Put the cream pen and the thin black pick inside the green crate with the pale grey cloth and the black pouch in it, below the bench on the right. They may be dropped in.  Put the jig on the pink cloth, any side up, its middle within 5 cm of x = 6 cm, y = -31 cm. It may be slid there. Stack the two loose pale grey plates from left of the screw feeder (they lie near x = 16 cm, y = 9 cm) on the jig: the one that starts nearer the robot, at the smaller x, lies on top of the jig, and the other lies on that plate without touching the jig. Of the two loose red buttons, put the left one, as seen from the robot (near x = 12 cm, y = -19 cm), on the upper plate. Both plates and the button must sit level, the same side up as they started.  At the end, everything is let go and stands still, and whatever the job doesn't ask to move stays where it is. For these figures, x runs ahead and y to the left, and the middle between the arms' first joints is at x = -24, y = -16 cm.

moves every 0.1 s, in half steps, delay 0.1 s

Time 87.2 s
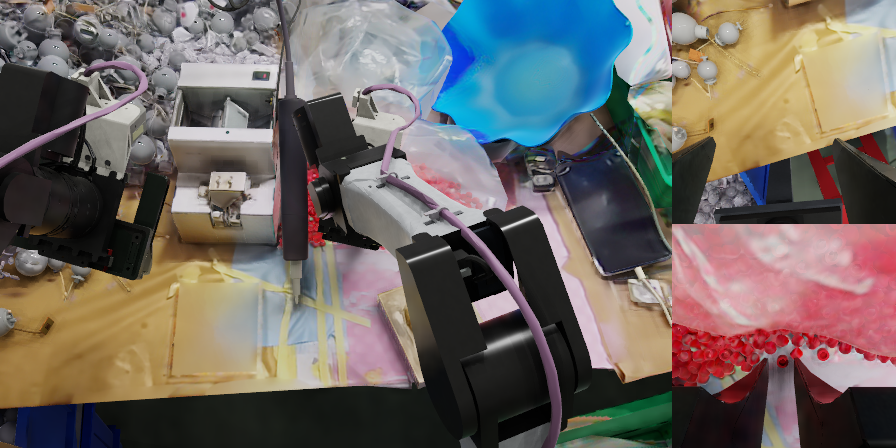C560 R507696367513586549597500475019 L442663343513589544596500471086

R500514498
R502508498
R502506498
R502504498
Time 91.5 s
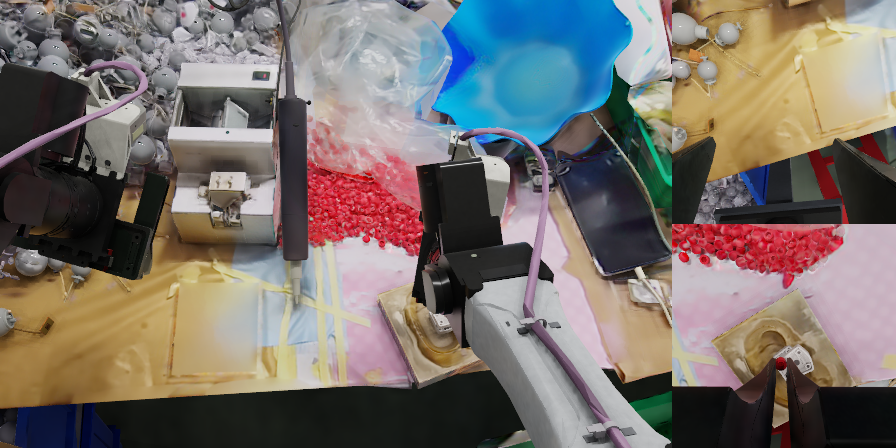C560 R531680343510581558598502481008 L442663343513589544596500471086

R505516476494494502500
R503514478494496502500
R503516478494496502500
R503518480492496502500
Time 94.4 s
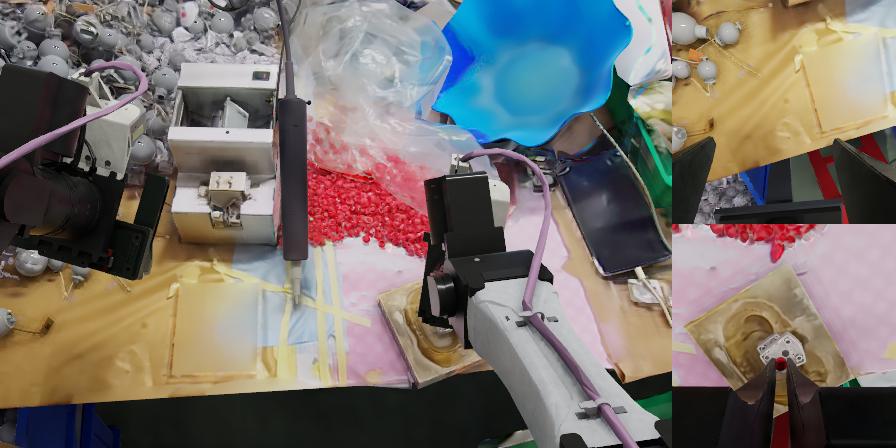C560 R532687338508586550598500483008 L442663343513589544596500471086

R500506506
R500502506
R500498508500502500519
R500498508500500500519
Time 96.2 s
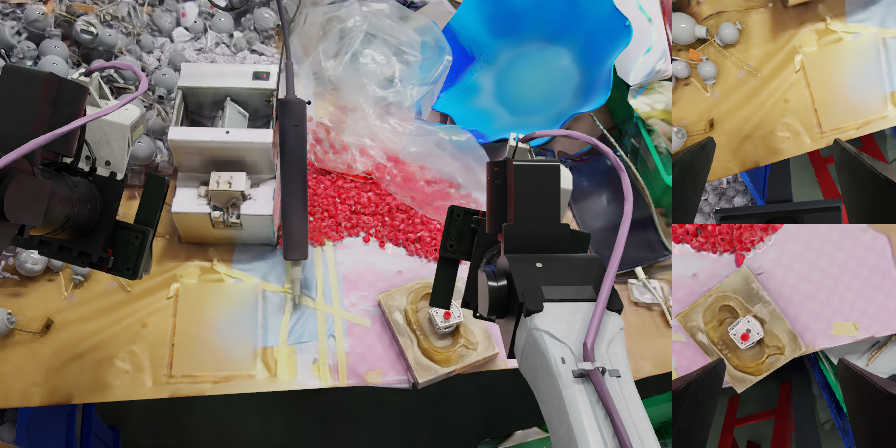C560 R542672335513583555597501476085 L442663343513589544596500471086

R521460475500490500500
R519462477502490500500
R515466479502490500500
R513468477502488500500
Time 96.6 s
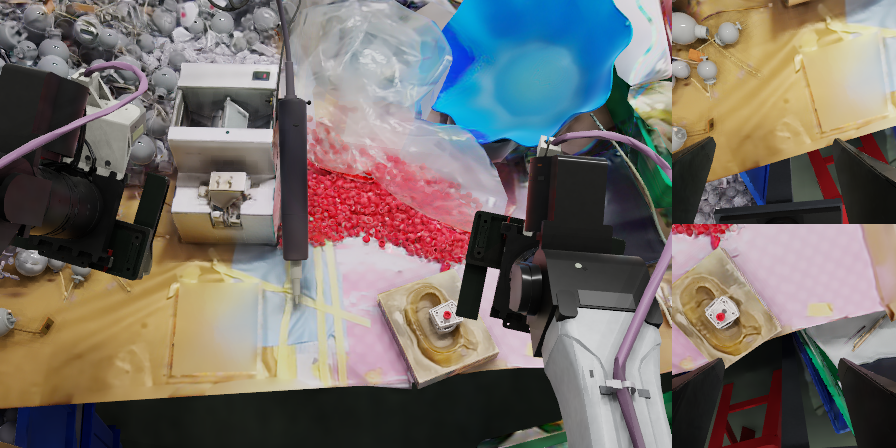C560 R548668329514585550597499475087 L442663343513589544596500471086

R511472479502488502500
R509472482502488502500
R505472484502488502500
R503474486502488502500
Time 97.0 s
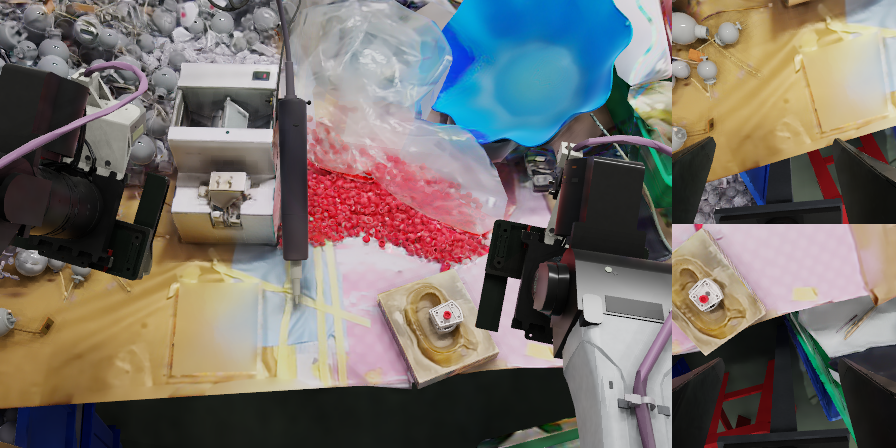C560 R552665324513588547597498476087 L442663343513589544596500471086

R503476488504488502500
R501476488504488502500
R498478492506488502500
R498478494506490502500
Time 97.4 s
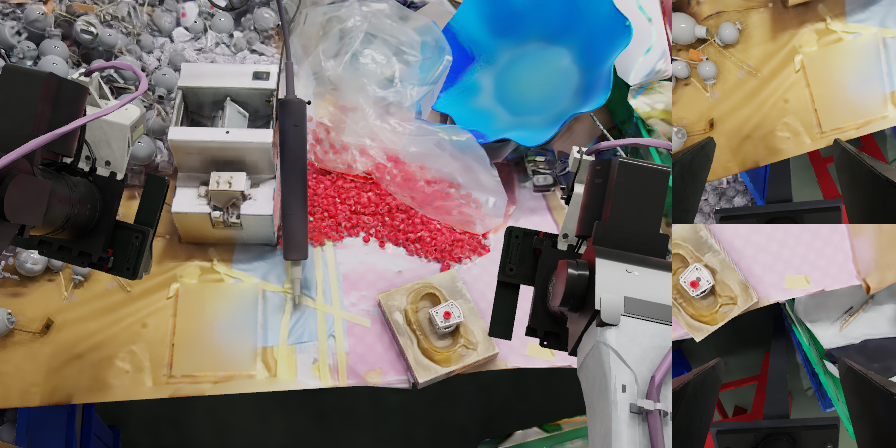C560 R553664321512589544598498478087 L442663343513589544596500471086

R498480492504490502500
R500480492504490502500
R500480492506490502500
R496482496506492502500
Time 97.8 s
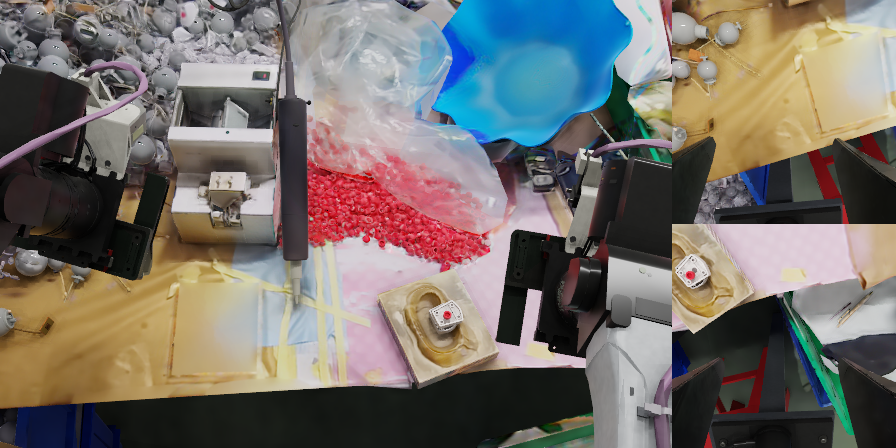C560 R555663320510590543598499479087 L442663343513589544596500471086

R492484500506492502500
R492484502508492502500
R492486502508492502500
R492488502506494502500
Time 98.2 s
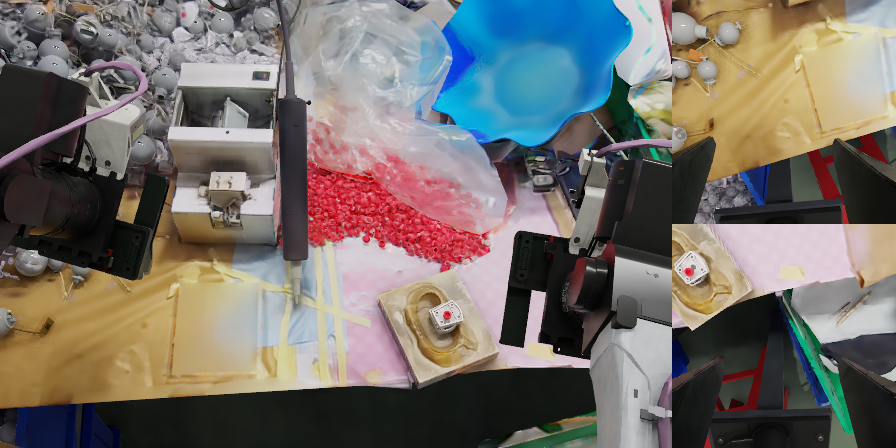C560 R555662319510590543598499480087 L442663343513589544596500471086

R492488502506494500500
R492488502506494500500
R494492500504496500500
R496496500
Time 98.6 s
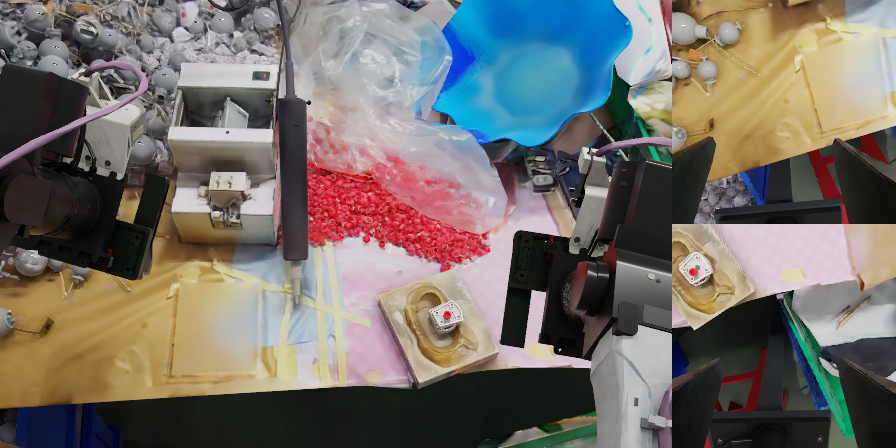C560 R555661319509589545598499482087 L442663343513589544596500471086

hold
hold
hold
hold
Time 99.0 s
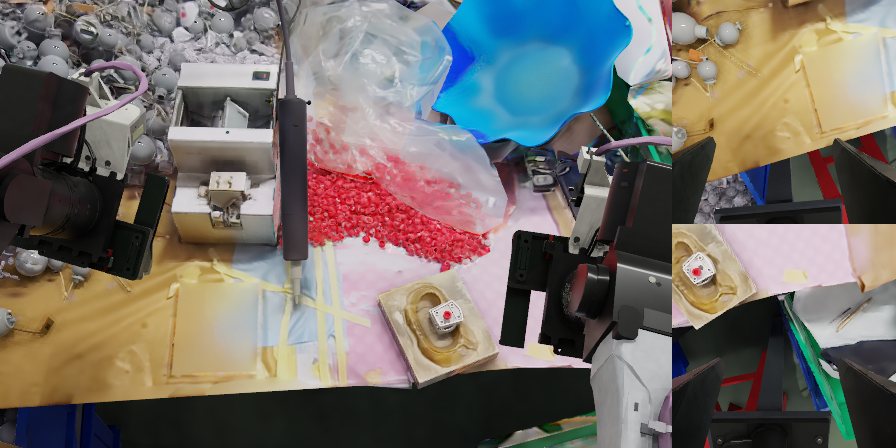C560 R554660319509588546598500482087 L442663343513589544596500471086

hold
hold
hold
hold
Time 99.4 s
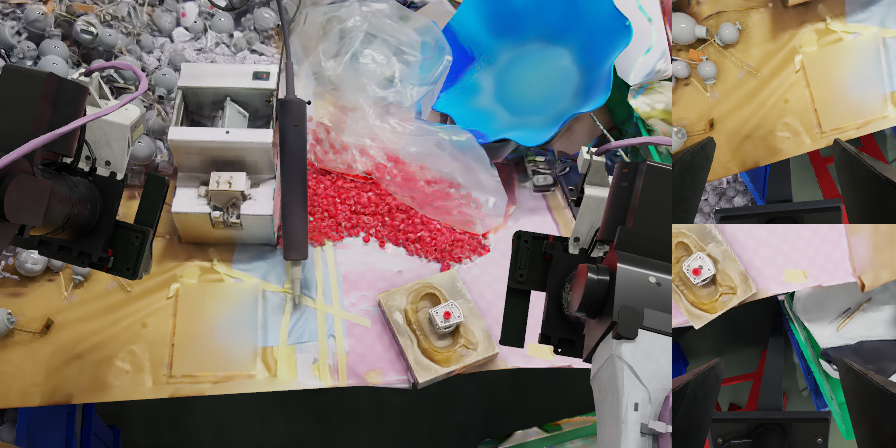C560 R554660319509588546598500482087 L442663343513589544596500471086

hold
hold
hold
hold
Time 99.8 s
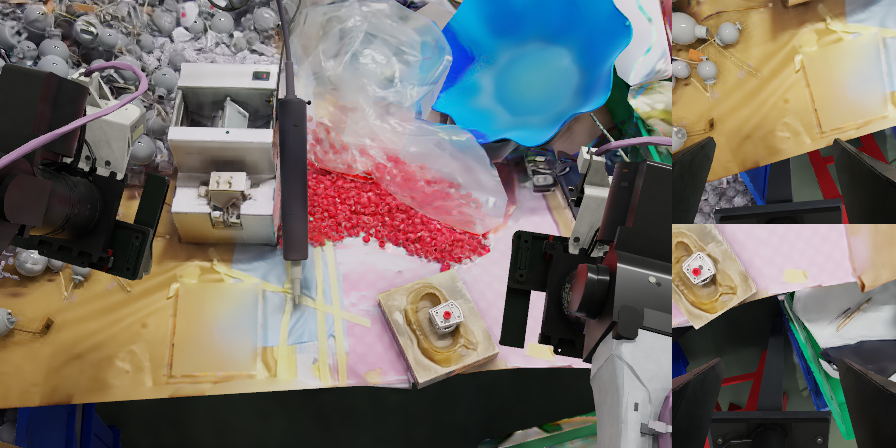C560 R554660319509588546598500482087 L442663343513589544596500471086

hold
hold
hold
hold
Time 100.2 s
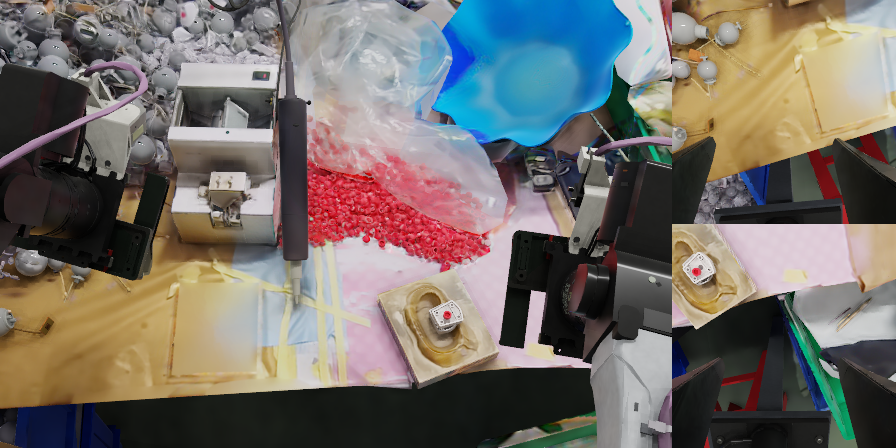C560 R554660319509588546598500482087 L442663343513589544596500471086

done
